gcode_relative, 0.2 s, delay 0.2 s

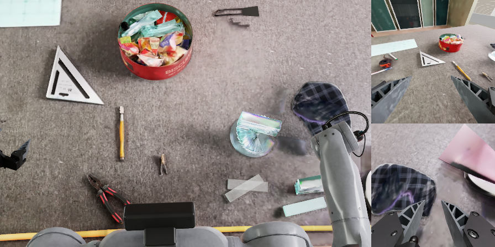R 348 -495 58, 21 -35 -91, -93 -37 -7, 33. L 355 397 217, 75 -31 -58, -38 -92 0, 83. Camera -66 -34 1376, 36 -1 -93, -3 -100 0

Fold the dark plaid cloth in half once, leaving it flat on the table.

T1 G91 G1 X0.9 Y1.2 Z-5.0 A1.0 B1.2 C-4.4 S31.8
